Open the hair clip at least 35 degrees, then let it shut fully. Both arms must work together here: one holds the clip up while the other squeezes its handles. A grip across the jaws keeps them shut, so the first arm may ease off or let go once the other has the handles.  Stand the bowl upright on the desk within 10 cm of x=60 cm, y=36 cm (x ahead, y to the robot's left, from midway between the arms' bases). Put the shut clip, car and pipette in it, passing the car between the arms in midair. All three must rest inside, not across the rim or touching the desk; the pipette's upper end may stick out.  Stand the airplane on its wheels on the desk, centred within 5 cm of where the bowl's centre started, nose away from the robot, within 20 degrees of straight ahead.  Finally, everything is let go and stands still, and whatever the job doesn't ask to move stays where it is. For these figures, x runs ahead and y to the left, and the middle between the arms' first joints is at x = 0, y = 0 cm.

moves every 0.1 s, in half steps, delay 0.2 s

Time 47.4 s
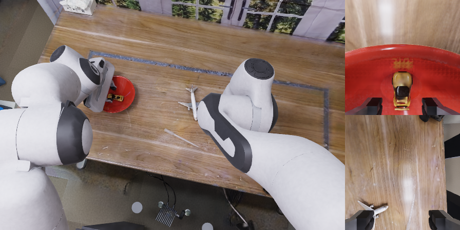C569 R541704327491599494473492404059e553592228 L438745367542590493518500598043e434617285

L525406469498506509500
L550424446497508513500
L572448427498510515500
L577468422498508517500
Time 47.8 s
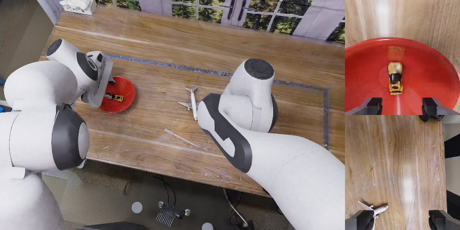C569 R541704327491599494473492404059e553592228 L439736369541591495519496598043e434613282

L577486422499508521500
L575492423501508520500
L575494423501508520500
L552492437500506516500
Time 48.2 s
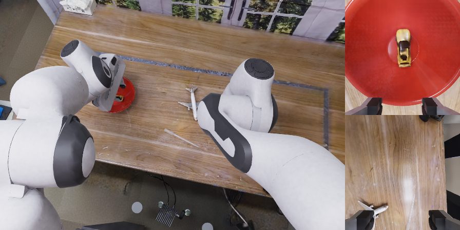C569 R541704327491599494473492404059e553592228 L451733361535593494525497597043e440608276

L552490439502506516500
L554490438503506518500
L565492433503508520500
L553490443502506516500
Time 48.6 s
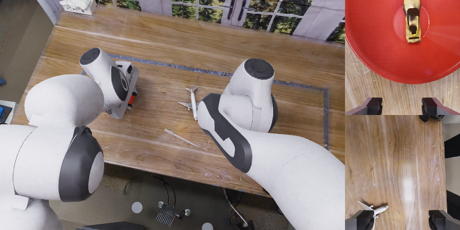C569 R541704327491599494473492404059e553592228 L462734355529596494529497596043e445605272

L557490442504506515495
L557492442504506515495
L564494436505506517500
L550492446504504515500
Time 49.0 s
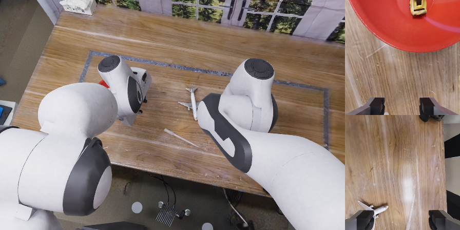C569 R541704327491599494473492404059e553592228 L472734348522597494534498594036e449604268

L555492442504504515500
L557492442504506515500
L564492438505508517500
L548492448504506514500
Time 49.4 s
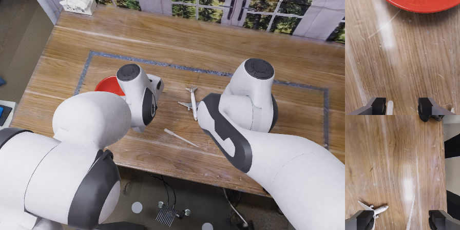C569 R541704327491599494473492404059e553592228 L482735342516599496538498593034e453603266

L548492448506504515500
L541492452506504515500
L538492455506504515500
L535492458505504513500
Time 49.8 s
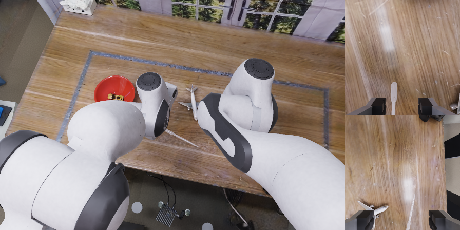C569 R541704327491599494473492404059e553592228 L492736336510599497542499591034e457602263

L520492466504502509500
L513492472503500510500
L508492475503500510500
L507492478503500510500
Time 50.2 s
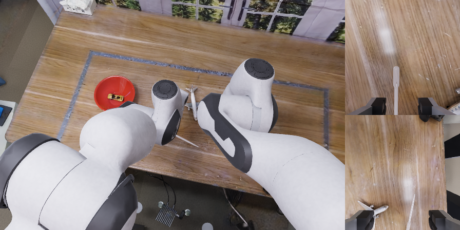C569 R541704327491599494473492404059e553592228 L499736332506600498545499589034e461602261

L507492478502500508500
L507494478502500508500
L505494478502500508500
L505494478502500508500
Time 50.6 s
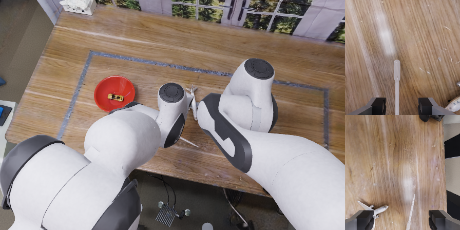C569 R541704327491599494473492404059e553592228 L502736329504600499546499589034e462602259

L501494481502498508500
L496494485502498508500
L491494488502498506500
L489496488502498506500
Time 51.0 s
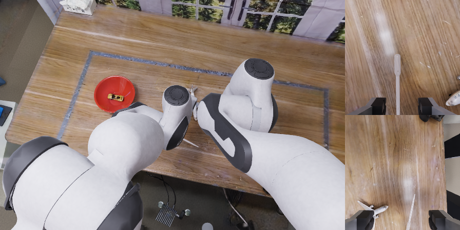C569 R541704327491599494473492404059e553592228 L504736328503600499547499588034e463602259

L487496489
L487496489
L491494490
L496492491
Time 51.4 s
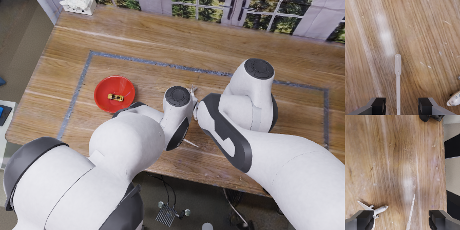C569 R541704327491599494473492404059e553592228 L504737328501600500547500588034e463602258

L498492494
L499492496
L498496499
hold
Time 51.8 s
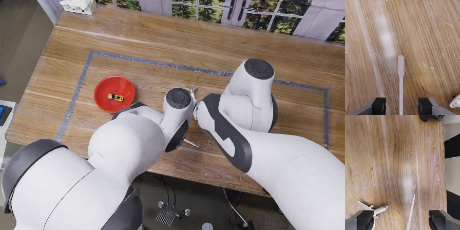C569 R541704327491599494473492404059e553592228 L503736326500600500546500589034e463602257

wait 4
L502512501
L502520501
L502544501
L504566501
L505586503
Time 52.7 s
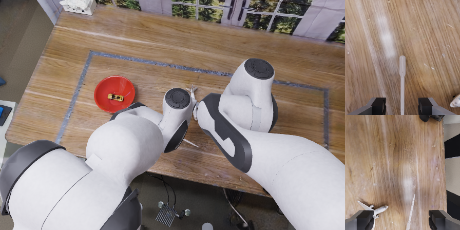C569 R541704327491599494473492404059e553592228 L503736326500600500546500589034e463602257

L509598504
L510590508
L512576513
L513556517
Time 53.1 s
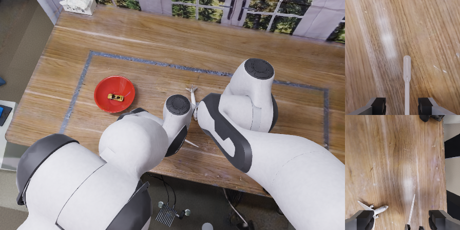C569 R541704327491599494473492404059e553592228 L502745324498600500546501589034e467605261

L513540519
L513528519
L513522517
L512518515500500494495
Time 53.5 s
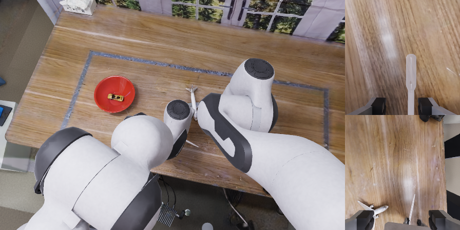C569 R541704327491599494473492404059e553592228 L502752324498600500546501589034e470609264

L512516515500500494495
L512516513
L512516513501502496506
L509514512
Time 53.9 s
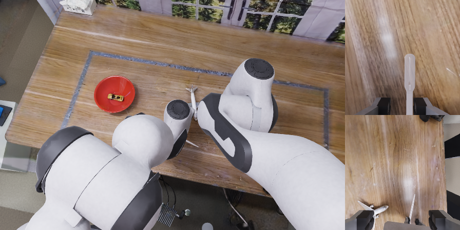C569 R541704327491599494473492404059e553592228 L502752325498600500546501589026e470610265

L506512509
L503508505
L502502501500500500496
hold
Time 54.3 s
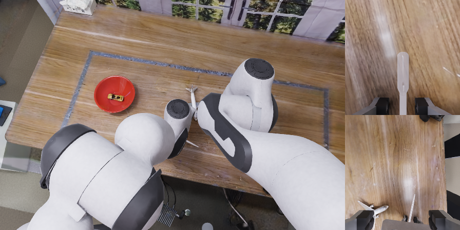C569 R541704327491599494473492404059e553592228 L503754326500600500546500589028e471612267

hold
hold
hold
hold
